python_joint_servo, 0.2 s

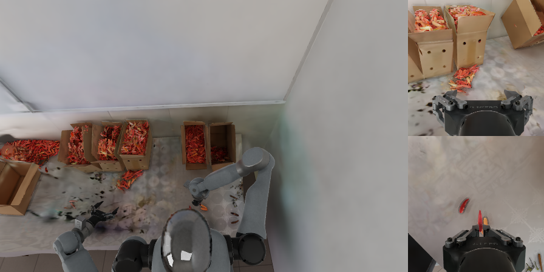R joints -144 -76 79 113 143 -34 41, 307 -36 87, 1 0 -100, 76 -65 1, 8. L joints 110 -68 -91 -113 -14 28 69, 302 467 192, 76 -31 -57, -38 -93 0, 102. Camera -84 -37 1446, 55 -4 -83, -6 -100 1
right.servo_j([-2.520, -1.324, 1.373, 1.979, 2.500, -0.592, 0.721])
right.gripper.move(0.008)
left.servo_j([1.925, -1.181, -1.595, -1.979, -0.236, 0.493, 1.207])
left.gripper.move(0.102)

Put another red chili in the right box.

right.servo_j([-2.504, -1.312, 1.376, 1.988, 2.497, -0.601, 0.716])
right.gripper.move(0.005)
